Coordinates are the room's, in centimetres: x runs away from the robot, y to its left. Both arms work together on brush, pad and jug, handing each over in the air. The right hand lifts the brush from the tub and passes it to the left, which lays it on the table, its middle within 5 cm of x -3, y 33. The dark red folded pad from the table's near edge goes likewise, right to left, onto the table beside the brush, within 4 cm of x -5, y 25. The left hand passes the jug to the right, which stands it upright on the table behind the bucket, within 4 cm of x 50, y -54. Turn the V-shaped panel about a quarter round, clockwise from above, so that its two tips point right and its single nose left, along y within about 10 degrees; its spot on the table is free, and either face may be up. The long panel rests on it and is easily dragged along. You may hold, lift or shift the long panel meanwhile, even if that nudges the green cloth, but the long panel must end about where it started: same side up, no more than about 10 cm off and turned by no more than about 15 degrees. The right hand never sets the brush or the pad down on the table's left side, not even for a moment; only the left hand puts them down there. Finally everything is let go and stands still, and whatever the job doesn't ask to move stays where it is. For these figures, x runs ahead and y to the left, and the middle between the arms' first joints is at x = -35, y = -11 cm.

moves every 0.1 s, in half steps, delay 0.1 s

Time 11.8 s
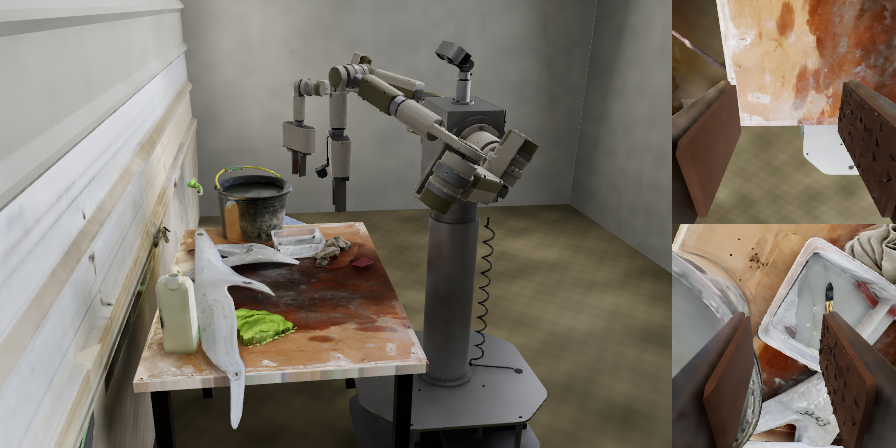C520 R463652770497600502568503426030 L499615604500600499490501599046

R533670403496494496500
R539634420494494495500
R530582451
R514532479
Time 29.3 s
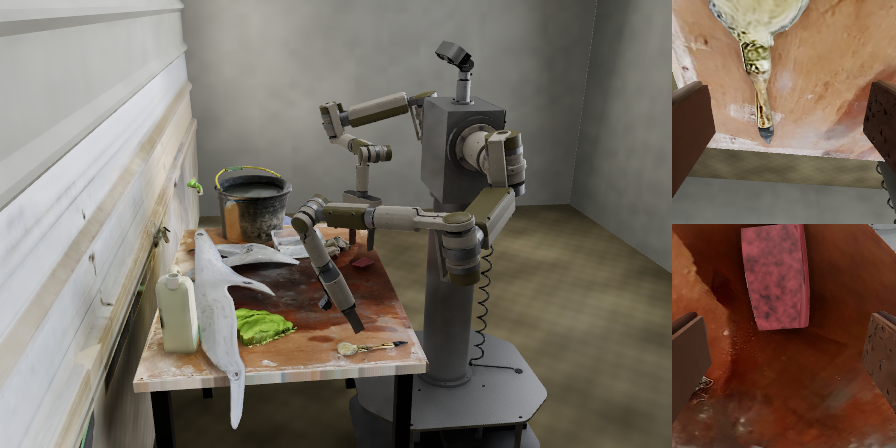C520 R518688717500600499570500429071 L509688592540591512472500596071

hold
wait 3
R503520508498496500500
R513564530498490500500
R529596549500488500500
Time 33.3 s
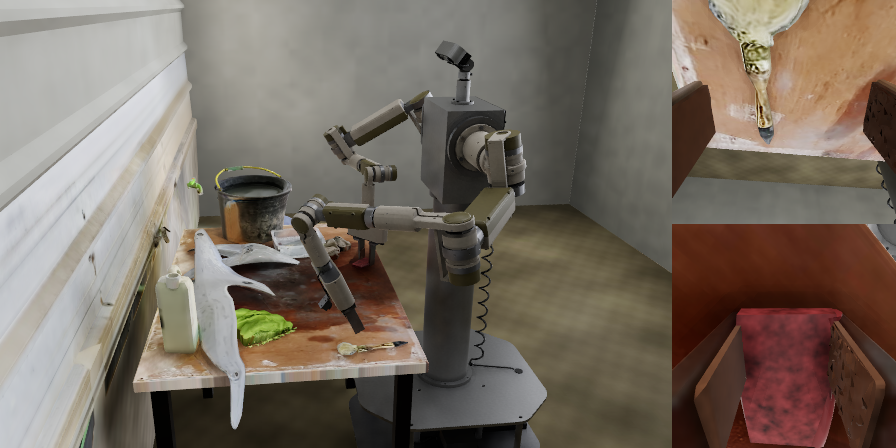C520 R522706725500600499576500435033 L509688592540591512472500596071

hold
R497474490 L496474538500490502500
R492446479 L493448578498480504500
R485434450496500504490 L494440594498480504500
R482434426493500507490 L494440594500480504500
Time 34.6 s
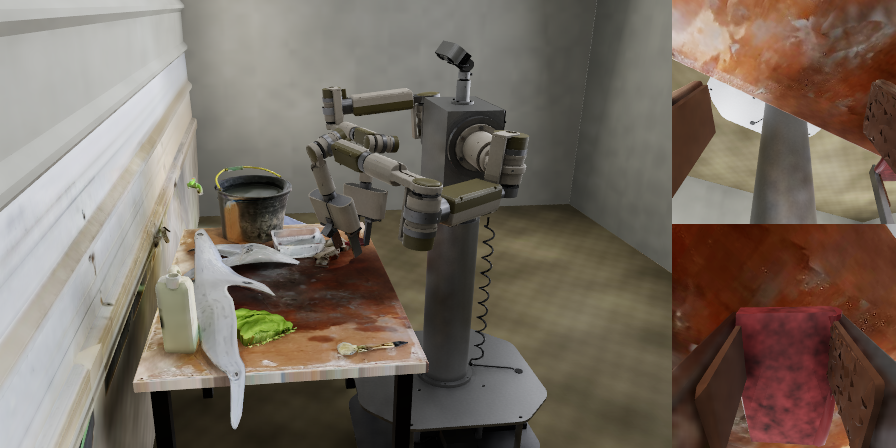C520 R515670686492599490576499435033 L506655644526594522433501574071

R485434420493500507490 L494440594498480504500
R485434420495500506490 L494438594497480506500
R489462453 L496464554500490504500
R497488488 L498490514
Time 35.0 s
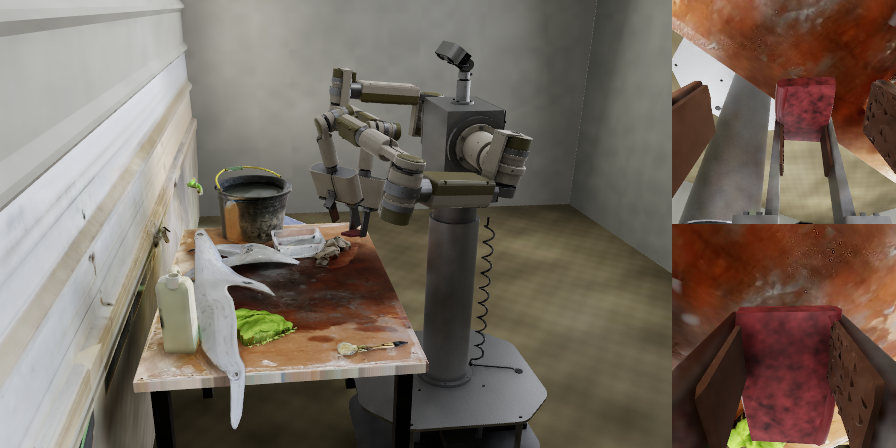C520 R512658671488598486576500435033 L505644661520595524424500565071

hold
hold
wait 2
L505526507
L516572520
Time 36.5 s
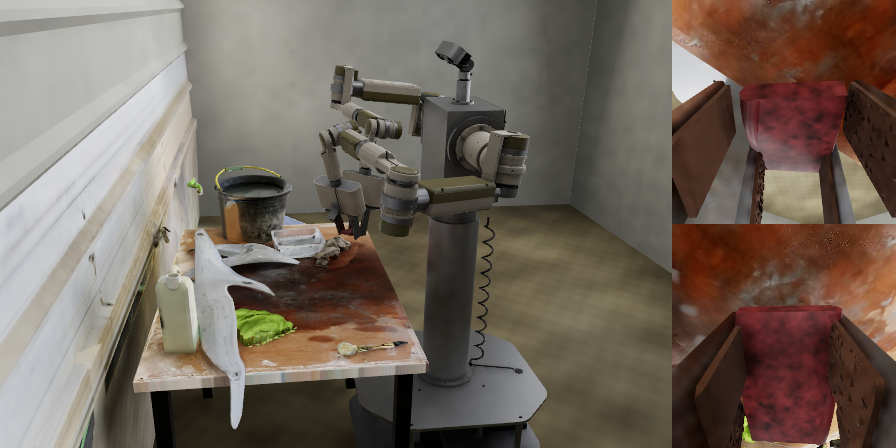C520 R512658671488598486576500435033 L507656664521595524424500565033

L502500500500500500467
L500500500500500500468
L500500500500500500468
hold
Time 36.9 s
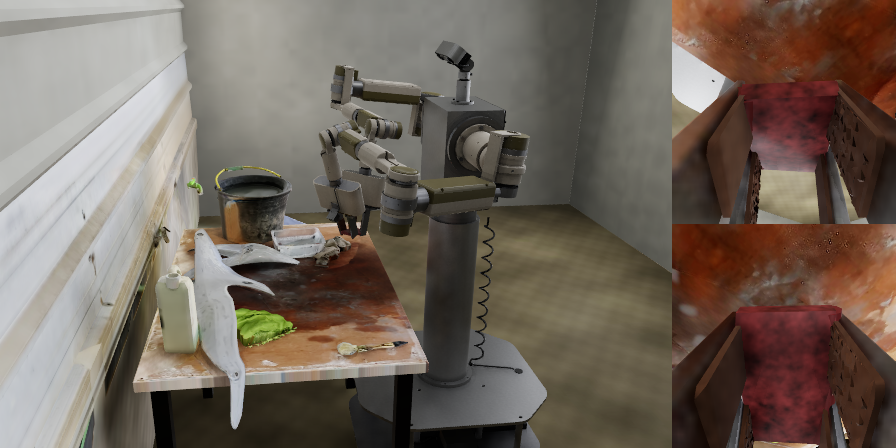C520 R512658671488598486576500435033 L507656664521595524424500565033

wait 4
R500500500500500500535
R500500500500500500535
R500500500500500500526
hold
hold
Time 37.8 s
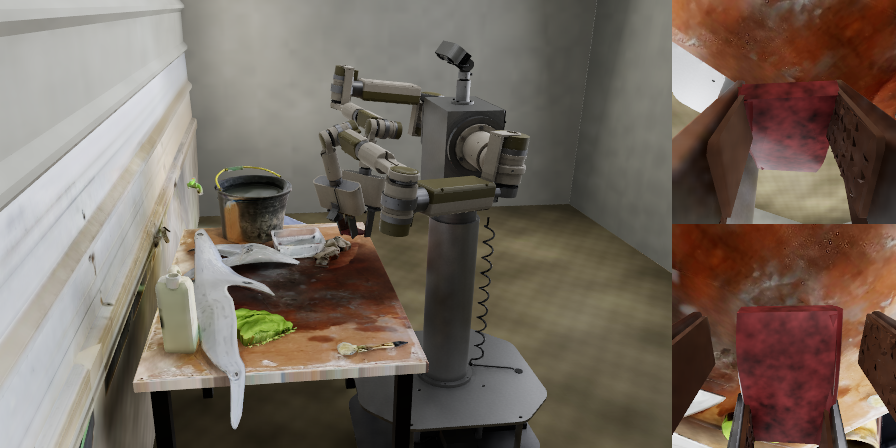C520 R512658671488598486576500435067 L507656664521595524424500565033

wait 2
R512460521
R523420543
R509442529
R497480508
hold
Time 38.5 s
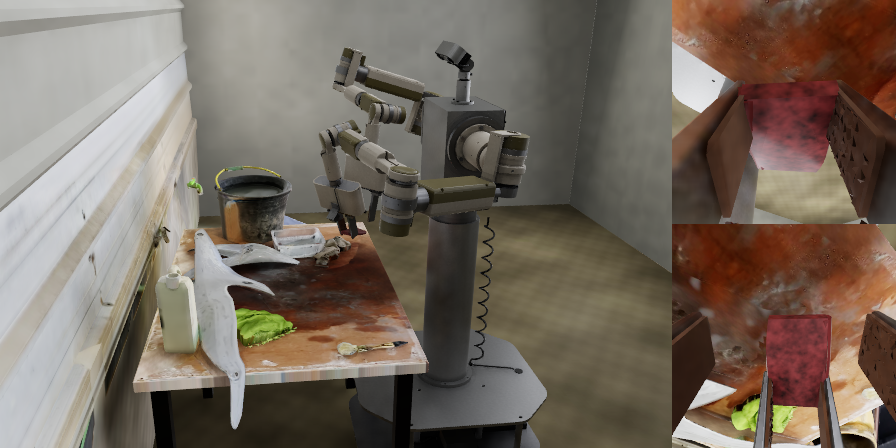C520 R515648677488598486576500435067 L507656664521595524424500565033

hold
L498504496500502500490
L496512483500506500490
L494526467502512498490
L493538451502516498490
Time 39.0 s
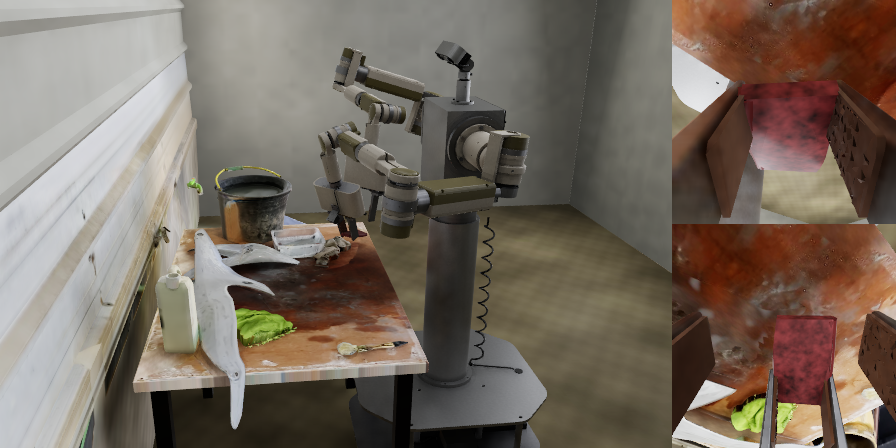C520 R515648677488598486576500435067 L507659661523595524428500569033

L495550435502518498490
L500560424502522496490
L506566414503524494490
L512572407503526492490
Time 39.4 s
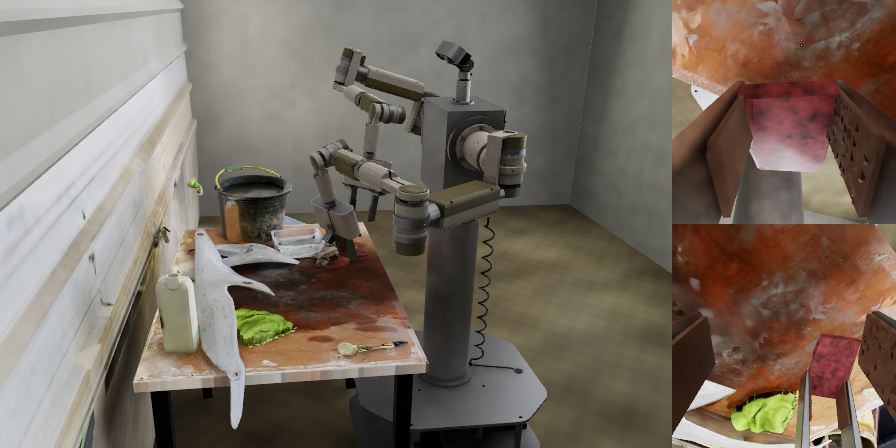C520 R515648677488598486576500435067 L507671646528594521441500581033

L521574402503526492490
L531574401505524492490
L537570404505524491490
L540562410503524488490
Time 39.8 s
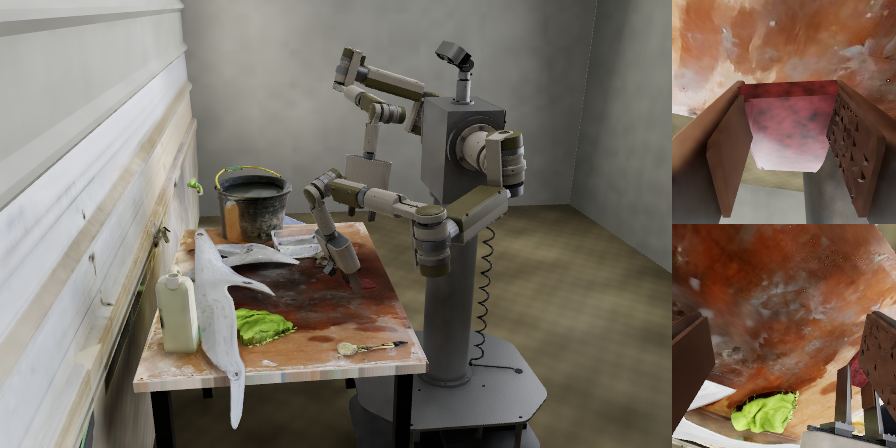C520 R515648677488598486576500435067 L513687623539591517461500592033

L541554420503520490490
L538544434503516492490
L532532449503512492490
L519518470502506496490
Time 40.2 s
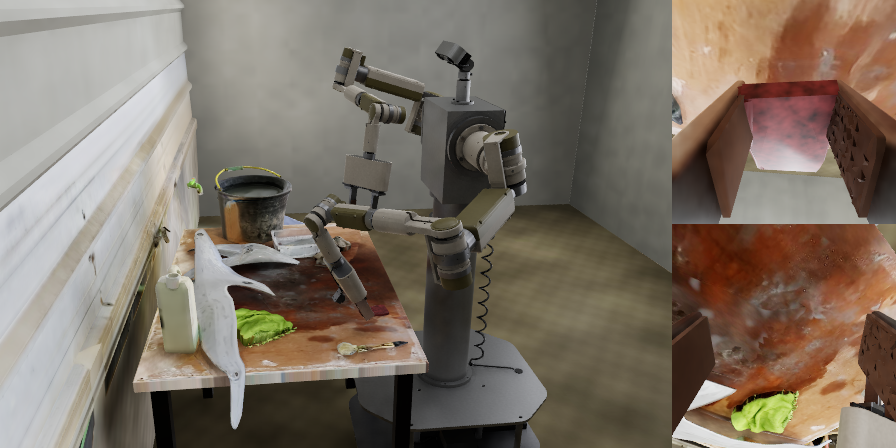C520 R515648677488598486576500435067 L520695611545588514471500596033

L507508489
hold
hold
hold
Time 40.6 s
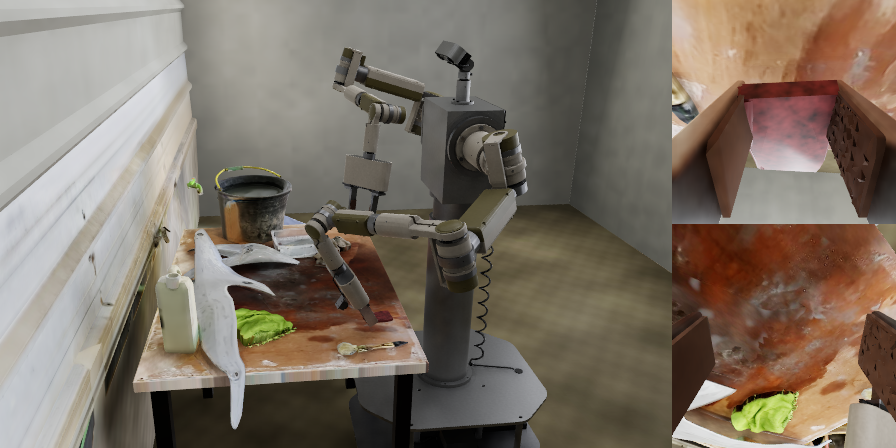C520 R515648677488598486576500435067 L521696609546588514472500596033

hold
L500510500
L500520500
L500522500
L500522500
L500524500
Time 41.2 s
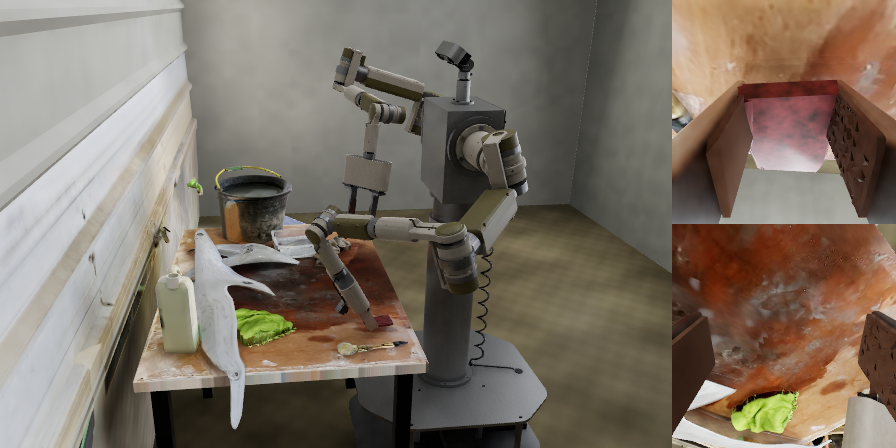C520 R515648677488598486576500435067 L521700609546588514472500596033

L500524500
L500514500500500500525
L502504500500500500525
L500500500500500500519
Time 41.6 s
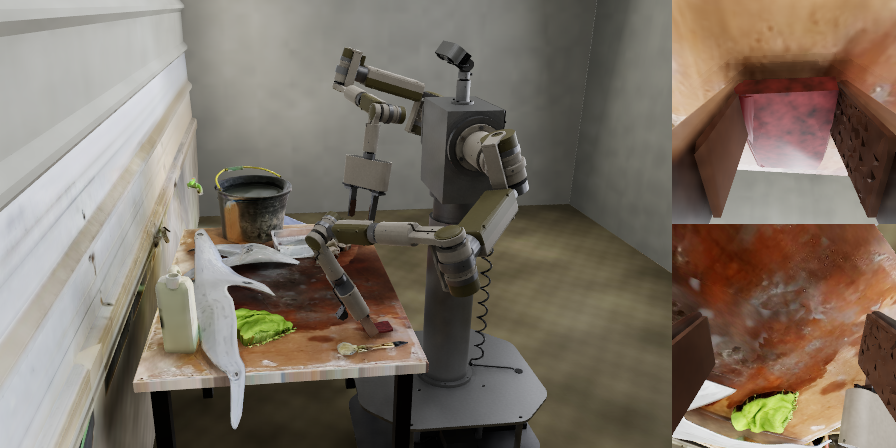C520 R515648677488598486576500435067 L521703609546588514472500596057

hold
hold
hold
L484470496
L469440492
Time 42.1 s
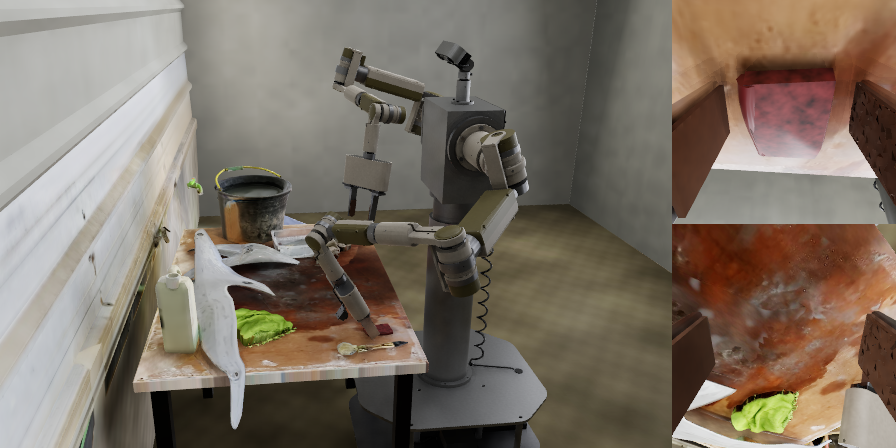C520 R515648677488598486576500435067 L520701609546588514472500596057

L459428489500500500508
L459428487500500500508
L459430487
L459430489
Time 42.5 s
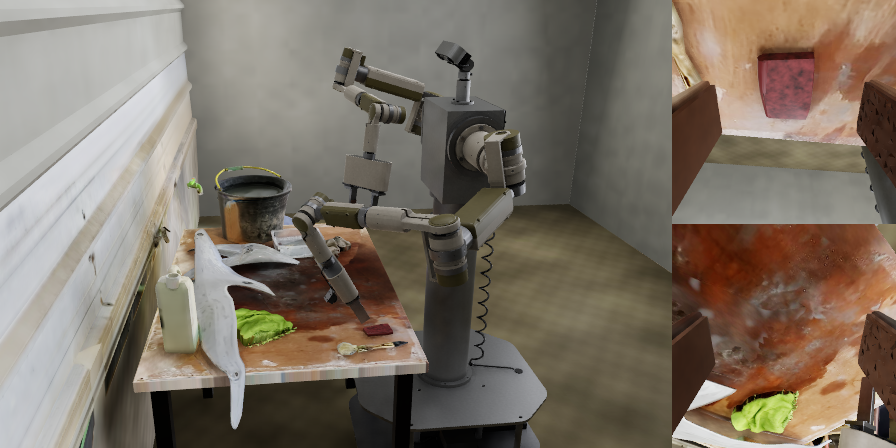C520 R515648677488598486576500435067 L512686606546588514472500596065

L474458495
L490488499
hold
hold
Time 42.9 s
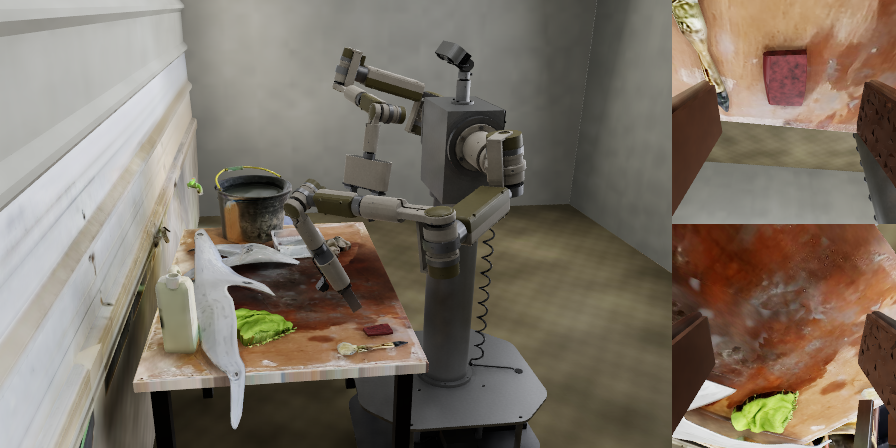C520 R515648677488598486576500435067 L508681605546588514471500596065

L498500502
L490500503504502502500
L479498504509506507500
L469496507513508510500
L457496507517508512500
L445494506518508516500
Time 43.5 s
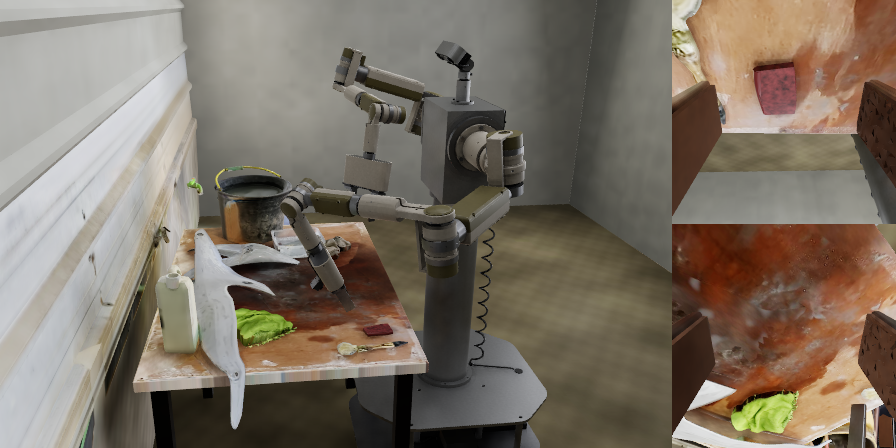C520 R515648677488598486576500435067 L502680606541589520478489597065

L437490505520510518500
L429488504522514523500
L419484503523514527500
L413480500523514531500
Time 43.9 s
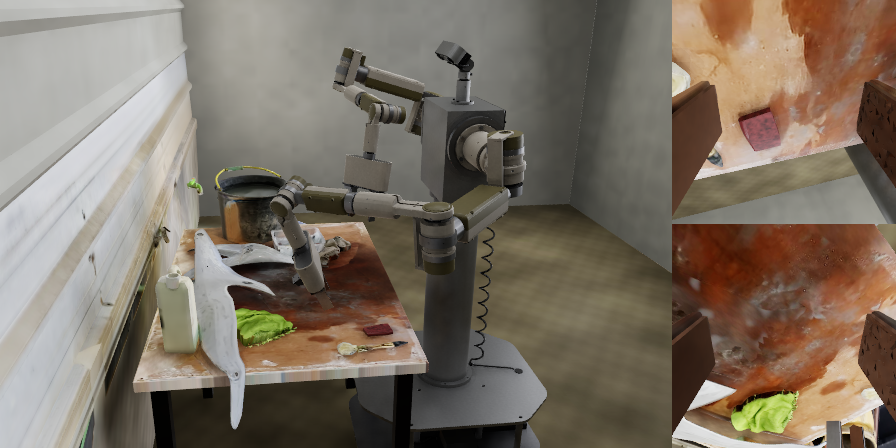C520 R515648677488598486576500435067 L487678608528591531491470595065

L408474496523516533500
L402470491520518536500
L397466486518516540500
L398460480515516542500
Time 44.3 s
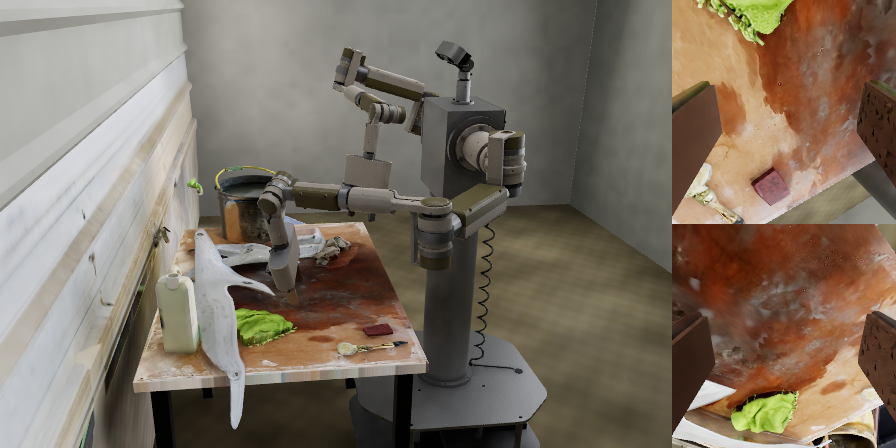C520 R515648677488598486576500435067 L466672606508590543514456589065

L396456474513516544500
L397452468509516543500
L400448463505514545500
L402444461503514545500
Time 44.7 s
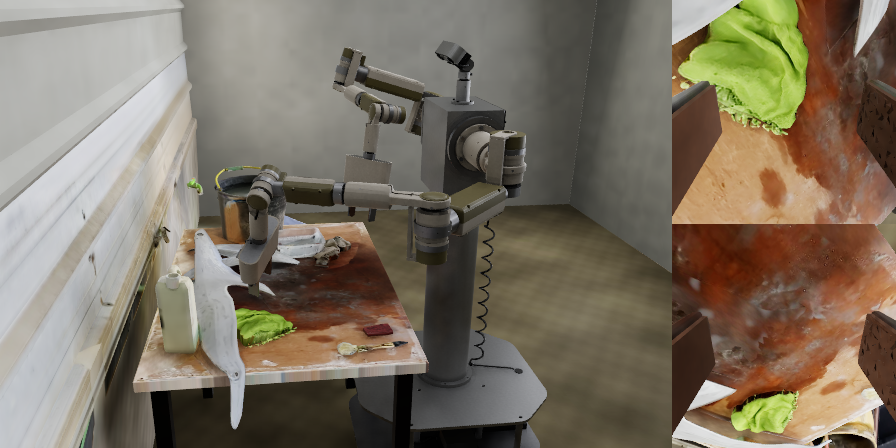C520 R515648677488598486576500435067 L444662600484585550540459582065

L408444456499512542500
L413444452497510542500
L421444451496510540500
L431446452494508536500
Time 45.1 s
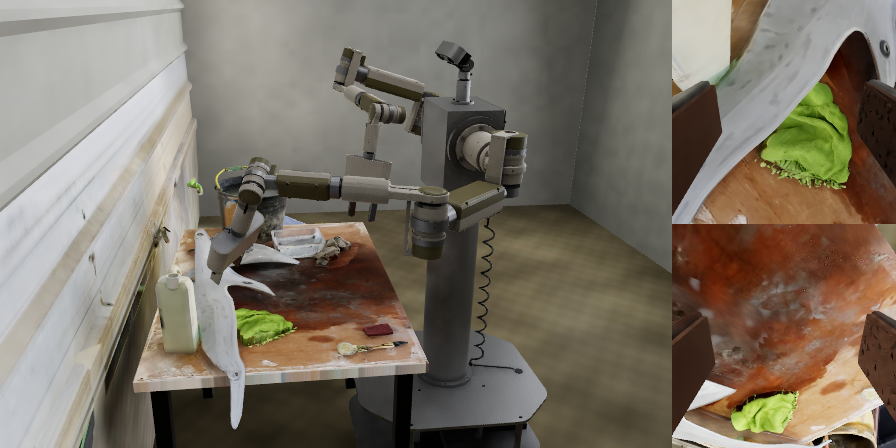C520 R515648677488598486576500435067 L425650590463577551558476578065

L439448455492506533500
L448454458493504529500
L458460463493504523500
L467468468494502519500
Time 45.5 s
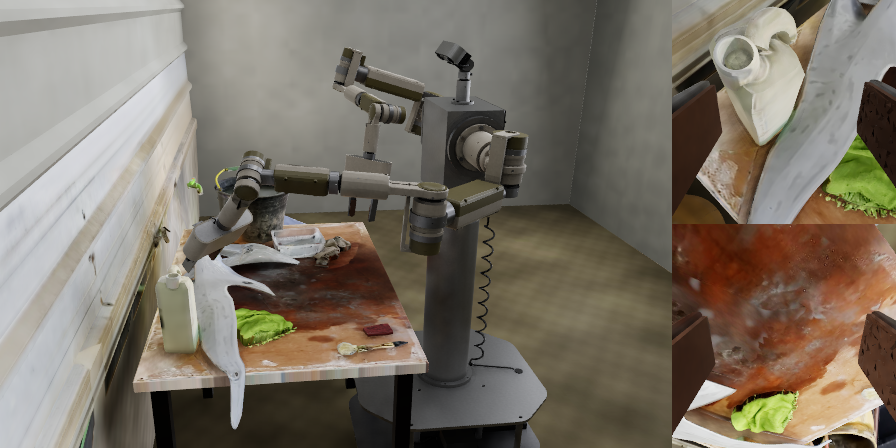C520 R515648677488598486576500435067 L414641581449571549565494576065

L476476477496500514500
L487488489497502508500
L495496493
hold
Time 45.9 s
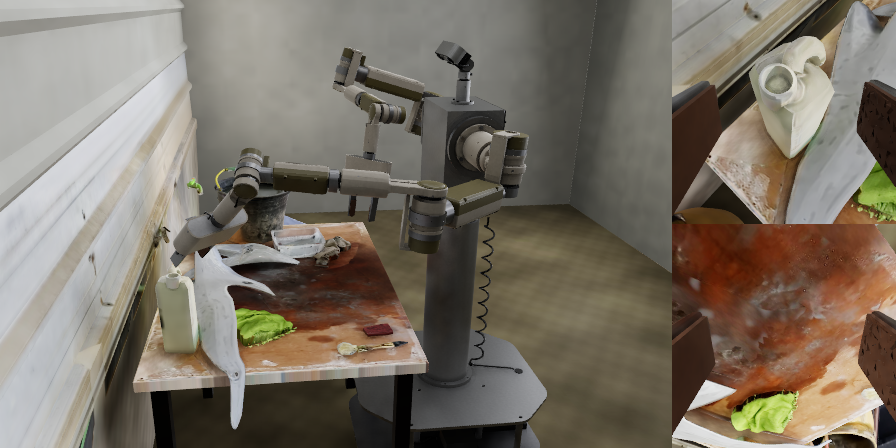C520 R515648677488598486576500435067 L411637578445568548566500575065

hold
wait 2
R500500500502480504500 L493508505
R500500500503460506500 L487518509500498500500
R500502500506456505500 L485522510
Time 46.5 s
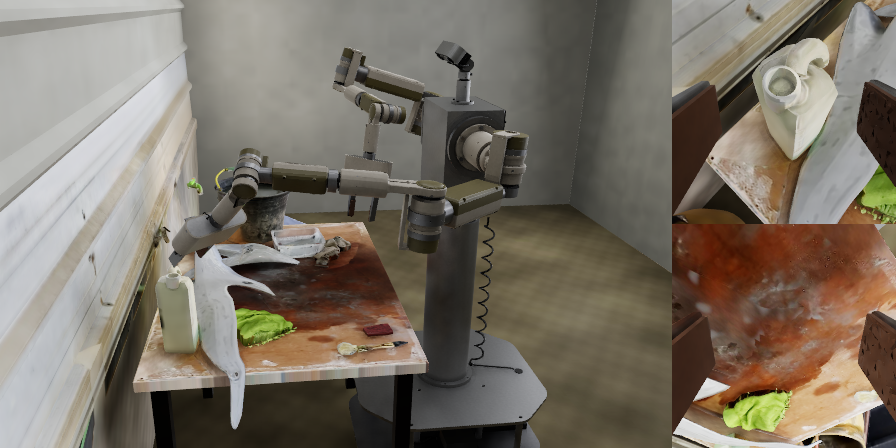C520 R515648677488598486585503447067 L409638579444568548565500576065

R500500500506456505500 L487524511
R500500500504462504500 L487520509
R500500500503462506500 L487520509
R500500500505456507500 L487522511500498498500
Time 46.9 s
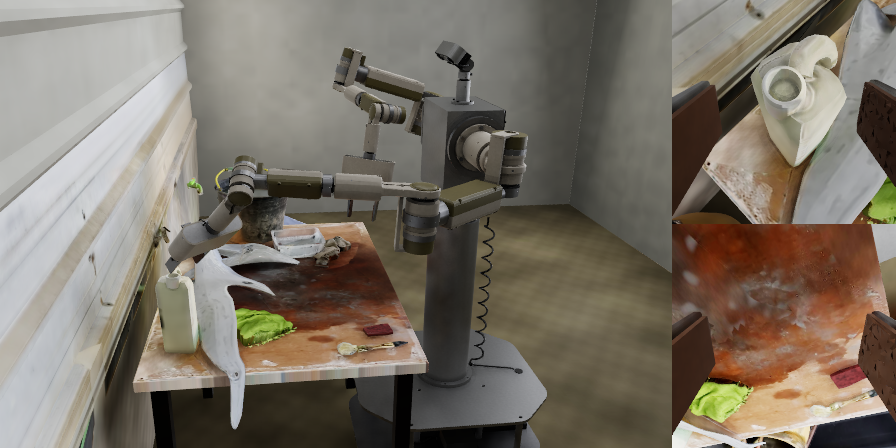C520 R516648677489598486597508476067 L406643581444568548565500576065

R502500500506454505500 L487524513
R500500500506454505500 L485522512
R500500500504464504500 L487518509
R500500500505450507500 L487518509
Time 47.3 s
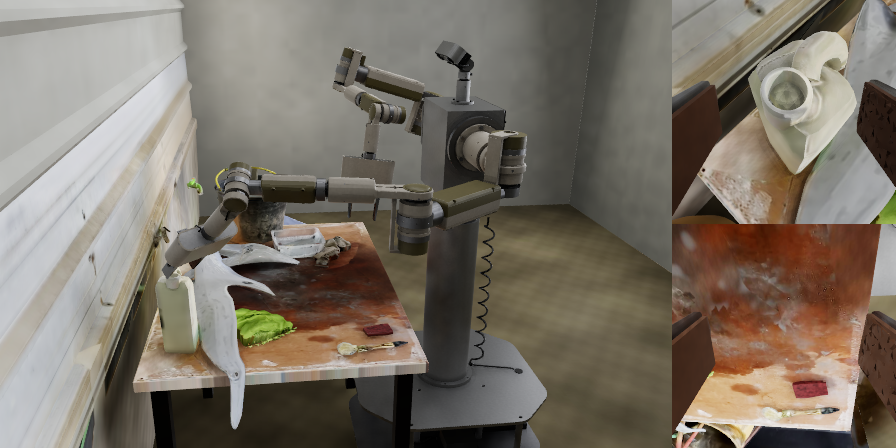C520 R516648677489598486599512509067 L403647583444568547564500577065

R500500500509428511500 L487520511
R500500500507434509500 L487520511500498500500
R500500500509422509500 L489516509
R500500500511402513500 L491514509
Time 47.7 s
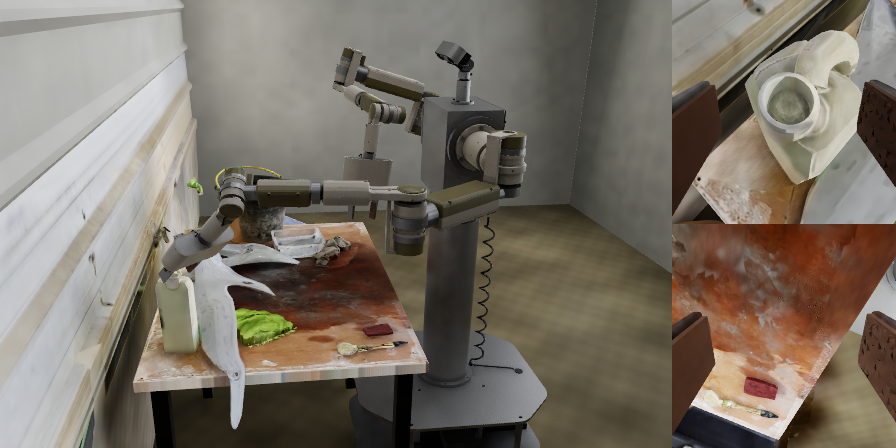C520 R516648677490599487577516562067 L401651585444568547564500577065

R500500500511396513500 L491512509
R500500502513396513500 L491512509
R500500500513398513500 L491512509
R500500500511398513500 L491512509
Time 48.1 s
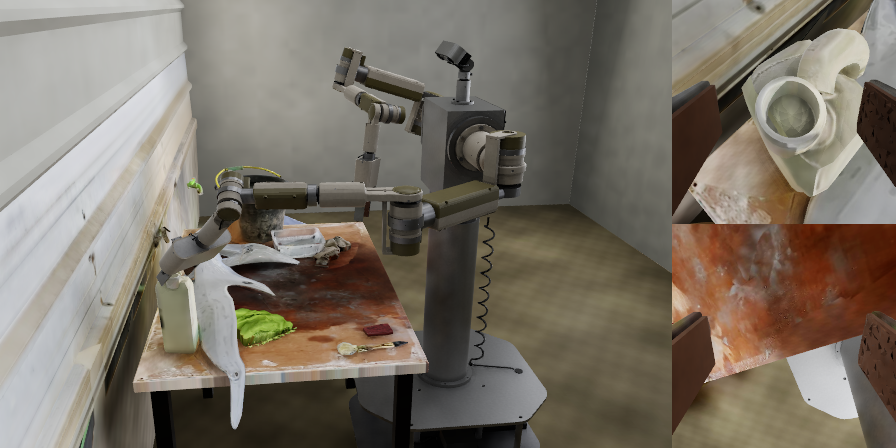C520 R516648677490599488507513599067 L399653586444568547564500577065

R500500500505442507500 L495508506500500500460
R500500500502488502500 L498502502500500500460
L500500500500500500460
L500500498500502502467
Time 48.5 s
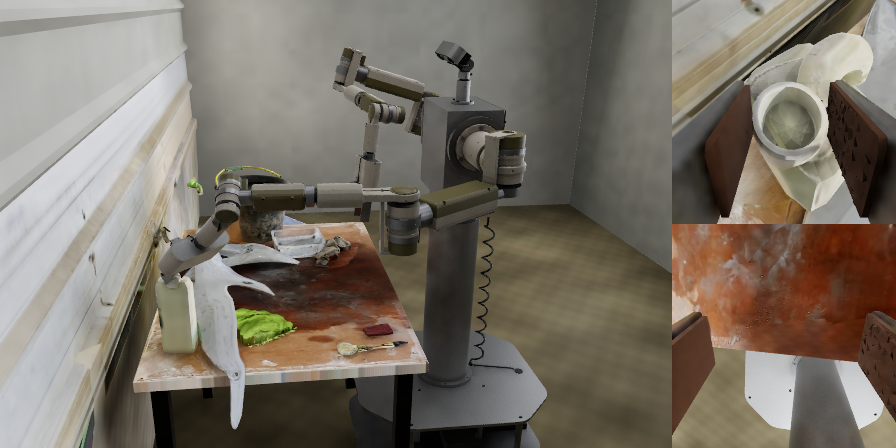C520 R516648677489599488481510598067 L398654588444568547563498578034

L500500498500502502467
L500502498500500500467
R489472495495494506491 L500474500
R475444487493486509491 L500446500
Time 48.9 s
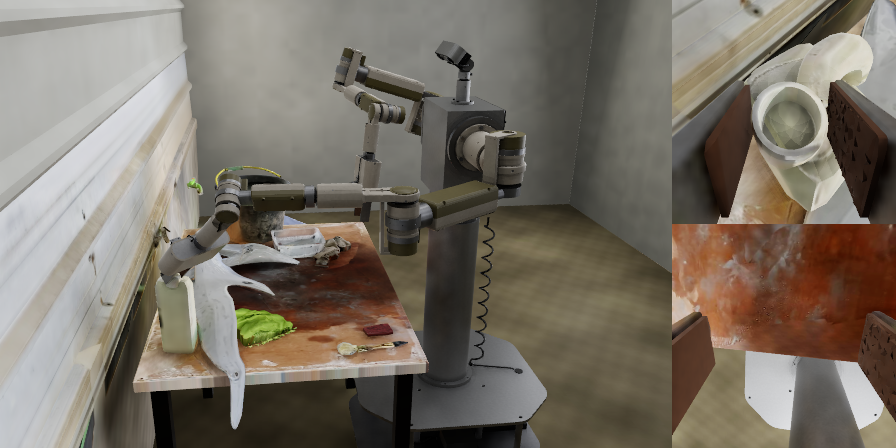C520 R516647677489599487479511597061 L398653587444568547564499577034

R467432486492482513500 L506436503
R470432485492484515500 L515436510500502500490
R469430487492484513500 L543438525498508500490
R469430487492482513500 L568438540500512502490
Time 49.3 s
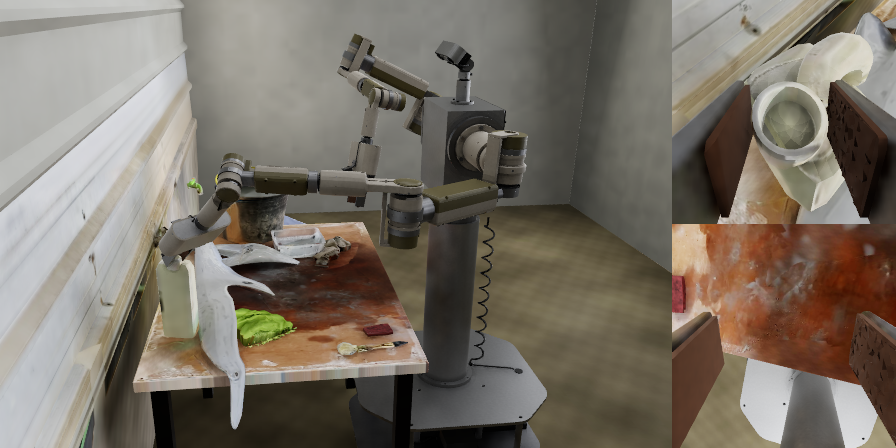C520 R510633674482596480465513593058 L402639591445568548566500575034

R469430487492484513500 L578440543500514502490
R469432487492484513500 L578440543500514500490
R470432485492482513500 L577440545500514500490
R470430485490482513500 L577440545500514500490
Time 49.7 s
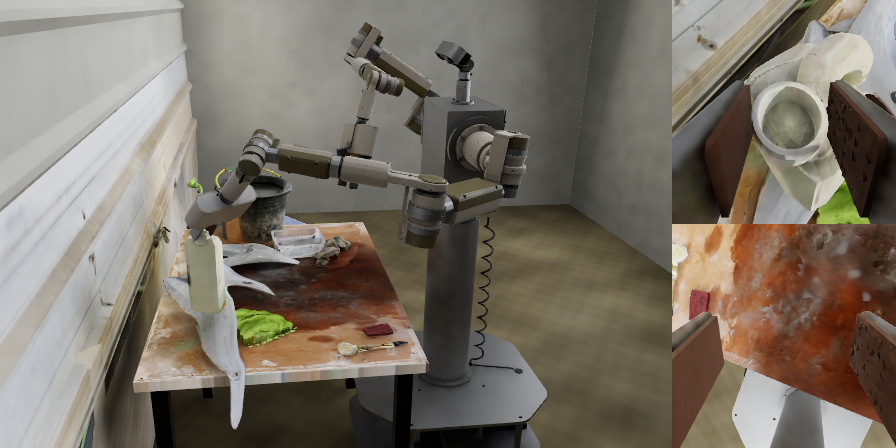C520 R504619671476593472451514586058 L419627601451568554574500567034

R471430487490484513500 L577440545500514500490
R469432488492484513500 L577438547500514502490
R471432487492484513500 L577438547500512502490
R472432485492484513500 L577440547500512500490
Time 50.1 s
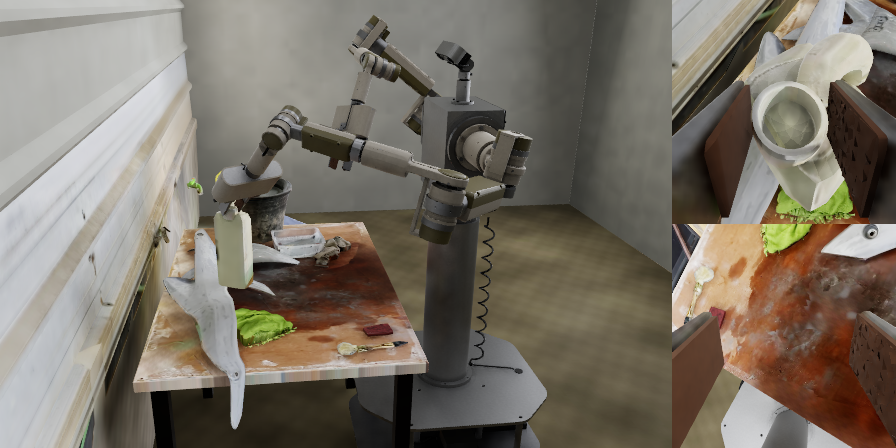C520 R498605668472588463439514578058 L436615612457568559580500559034

R472432485492484513500 L577440547500514500490
R472430485490484513500 L577438547500514500490
R471430487490482513500 L577438547502514502490
R469432487492482513500 L577440549502514502490
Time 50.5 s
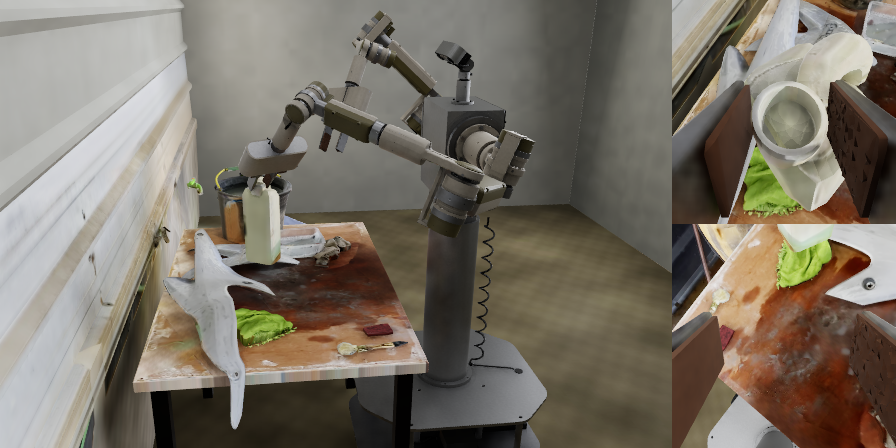C520 R492590664469583454428512568058 L452602622463568563587500550034

R469432487493484511500 L577440547500514500490
R471432487493484511500 L577438549500514500490
R471432487490484513500 L575438549500512500490
R474432485490484513500 L577440549500514502490
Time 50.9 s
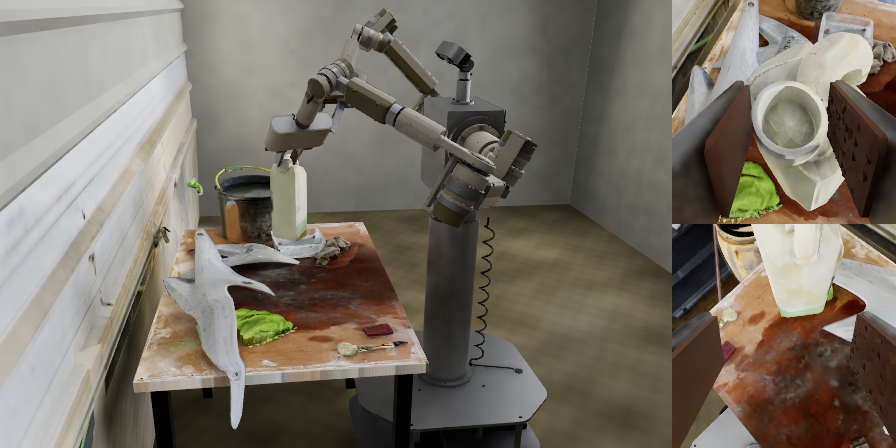C520 R486576661468577445419508558058 L469590633470568567591499541034

R485460492495490508500 L543464527500508502490
R494488499 L511490507
L500500500
hold
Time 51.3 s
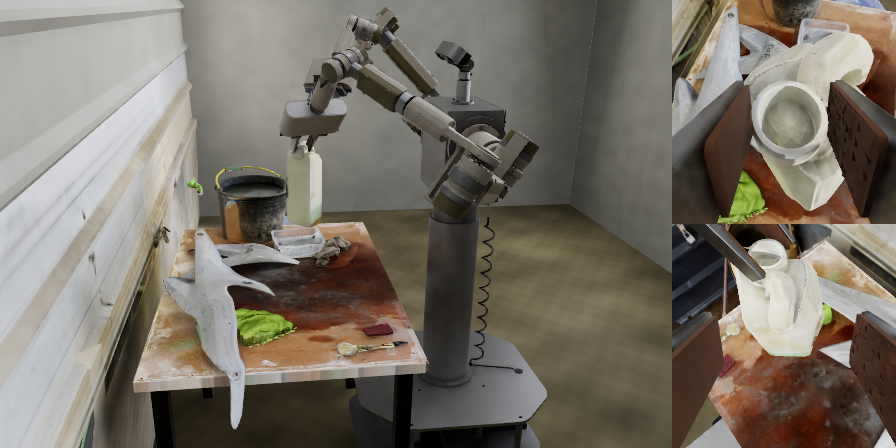C520 R484571660468575441416507554058 L474586637472568568593500538034

hold
R495514493500502500500
R480544478500506504500
R472574461497506508500
R482592448495504508500
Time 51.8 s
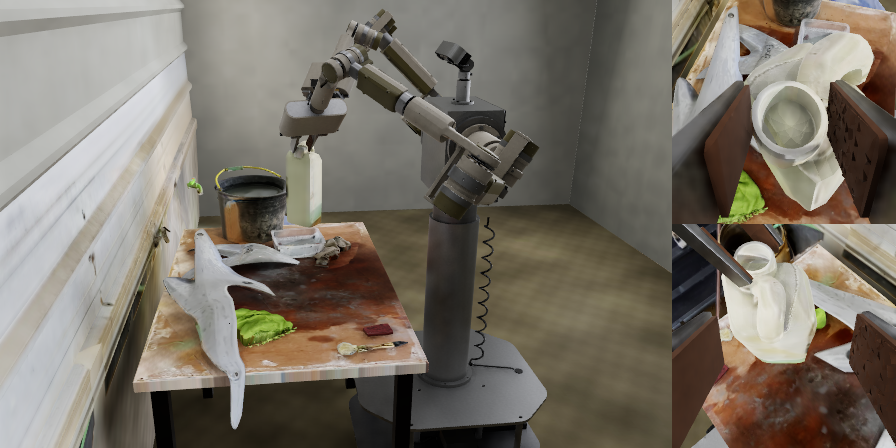C520 R480578656463572442418504557058 L474586636472568568593500538034

R494584449495502506500
R502556464
R504524484
R502504496
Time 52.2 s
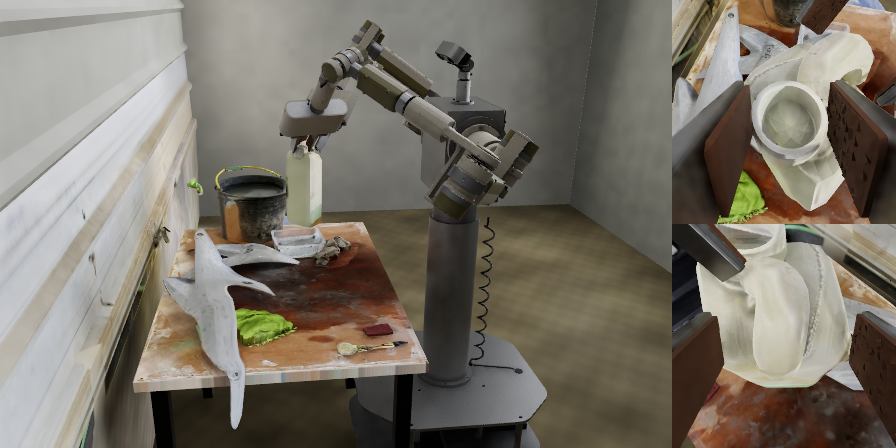C520 R479590648461570441418503557058 L474586636472568568593500538034

hold
hold
hold
R500500500498500502460
R500500500498500502460
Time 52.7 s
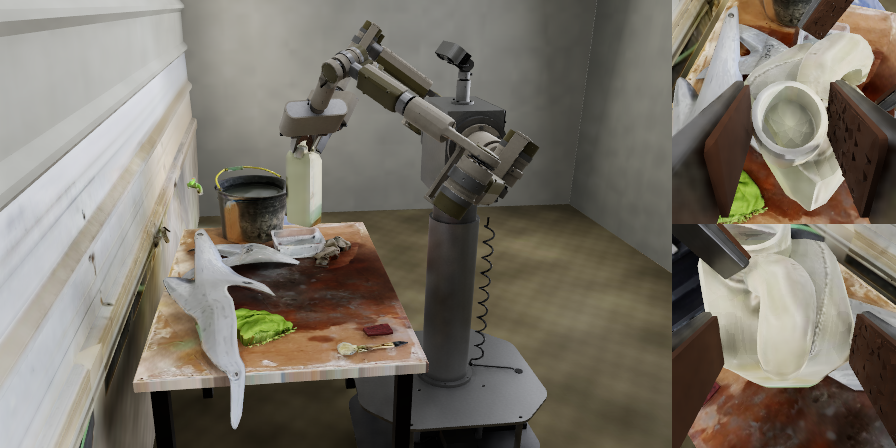C520 R479589648460570440418503558038 L474586636472568568593500538034

R502502500500500500462
R500500500502498500477
R500500500502498500478
R500500500500498502478
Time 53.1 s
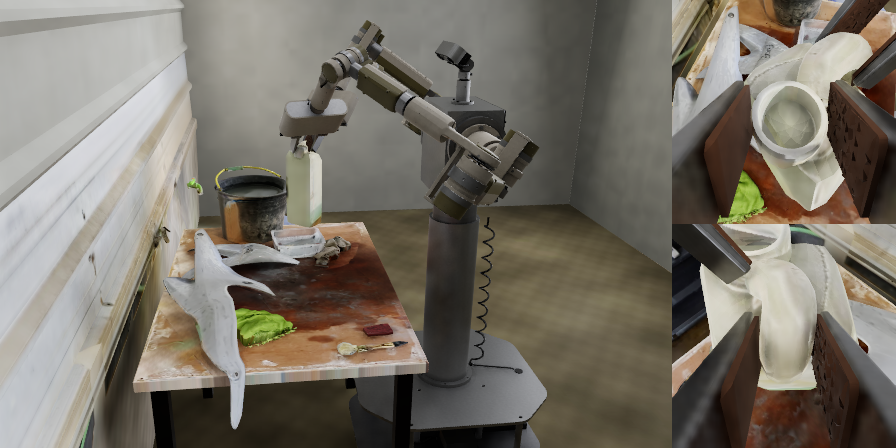C520 R479589648461570440419504558023 L474586636472568568592500538034

hold
hold
hold
hold
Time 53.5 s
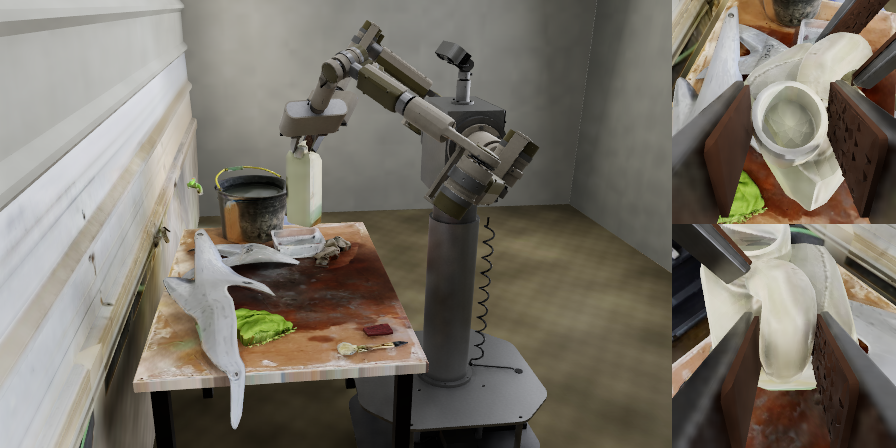C520 R479589648460569440419504558023 L474586636472568568593500538034

L500500500500500500516
L500500500500500500516
L500500500500500500512
hold
hold
